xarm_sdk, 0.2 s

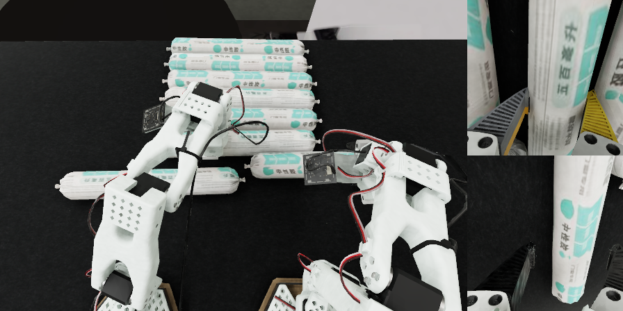R 185 -213 65, 24 -12 -96, 97 3 24, 51. L 253 12 31, 2 0 -100, 100 1 2, 38. Camera 31 -8 455, 43 -3 -90, -1 -100 2
right.set_servo_cartesian([184.6, -213.3, 65.4, 166.1, 7.1, 90.2])
right.set_gripper_position(394)
left.set_servo_cartesian([253.3, 12.4, 31.4, 178.8, 0.0, 90.6])
left.set_gripper_position(296)

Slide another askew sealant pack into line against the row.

right.set_servo_cartesian([184.0, -223.7, 74.3, 165.0, 7.8, 88.8])
right.set_gripper_position(388)
left.set_servo_cartesian([246.4, 4.1, 26.4, 178.8, 0.0, 90.6])
left.set_gripper_position(195)
